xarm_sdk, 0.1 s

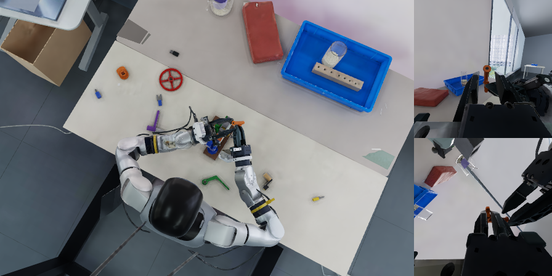R 325 -61 211, 85 52 10, -46 61 65, 7. L 316 -36 250, 60 -73 34, -78 -63 3, 27. Camera 49 -72 1468, 16 7 -98, 40 -91 0
right.set_servo_cartesian([325.3, -60.9, 210.8, 80.9, 48.7, 114.9])
right.set_gripper_position(74)
left.set_servo_cartesian([315.9, -35.7, 249.7, 4.6, -70.2, 124.6])
left.set_gripper_position(279)

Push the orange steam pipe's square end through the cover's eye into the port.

right.set_servo_cartesian([325.3, -60.8, 210.8, 81.0, 48.6, 115.0])
right.set_gripper_position(0)
left.set_servo_cartesian([320.6, -40.9, 246.6, 3.9, -70.6, 124.9])
left.set_gripper_position(289)
